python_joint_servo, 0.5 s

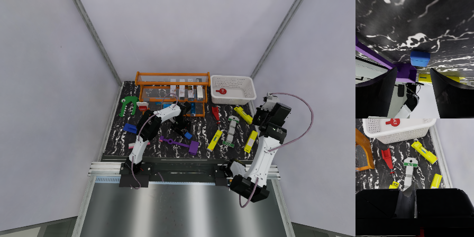R joints -28 55 69 -50 -14 -10, 252 -398 294, 80 -16 -58, -19 -98 -1, 0. L joints -41 128 98 -67 16 -92, 250 -19 43, -25 -14 -96, 77 -62 -11, 68. Camera -152 17 975, 49 2 -87, 3 -100 -1
right.servo_j([-0.493, 0.966, 1.213, -0.879, -0.243, -0.167])
right.gripper.move(0.000)
left.servo_j([-0.724, 2.233, 1.715, -1.165, 0.279, -1.605])
left.gripper.move(0.068)

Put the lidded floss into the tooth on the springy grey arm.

left.servo_j([-0.729, 2.268, 1.734, -1.144, 0.282, -1.608])
left.gripper.move(0.069)
